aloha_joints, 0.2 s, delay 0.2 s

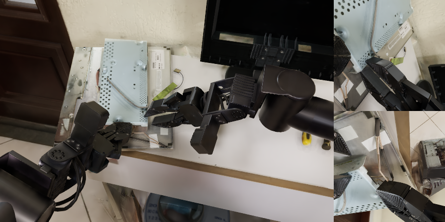R joints -52 -16 68 -86 39 -5 40, 487 198 38, 32 74 -60, 29 52 80, 29. L joints 44 80 22 -123 55 13 -9, 447 268 58, 65 -52 -56, -68 -72 -12, 0. Camera 39 227 707, 56 -8 -82, -15 -99 0
[0.761, 1.394, 0.385, -2.151, 0.964, 0.227, -0.165, 0.00, -0.911, -0.276, 1.181, -1.500, 0.681, -0.086, 0.703, 0.28]

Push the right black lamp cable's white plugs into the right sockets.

[0.733, 1.450, 0.285, -2.096, 0.952, 0.090, -0.130, 0.00, -0.909, -0.276, 1.185, -1.498, 0.681, -0.080, 0.714, 0.28]
